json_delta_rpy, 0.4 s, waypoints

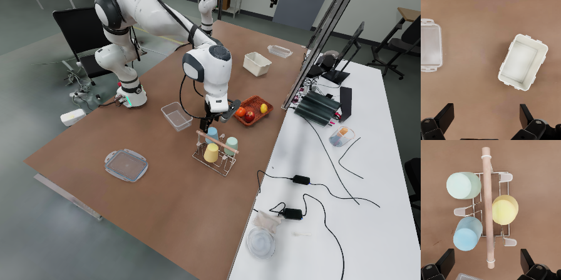R 659 -688 268, 0 0 -100, -12 -99 0, 88. L 581 511 460, 4 1 -100, -8 -100 -1, 88. Camera 852 -1168 868, -22 55 -81, 89 45 7

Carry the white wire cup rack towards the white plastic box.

{"right": {"position": {"x": 21.7, "y": -1.3, "z": -28.6}, "rotation": {"roll": 0.0, "pitch": 0.0, "yaw": 0.5}, "grip": 0.43}, "left": {"grip": 1.00}}
